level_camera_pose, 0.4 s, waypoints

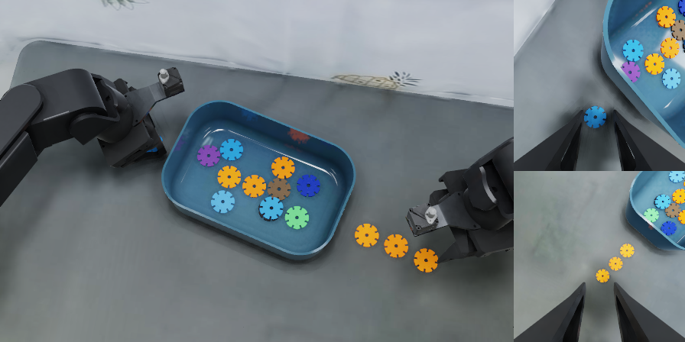R 221 931 237, -38 90 -21, -33 8 94, 38. L -143 1011 403, 41 91 8, 41 -10 -91, 40. Camera 1030, 0 94 33, 100 0 0
R555733309462590479467508594038 L464753351541591508541490409040

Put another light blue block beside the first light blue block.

L462736348526596510559493420041
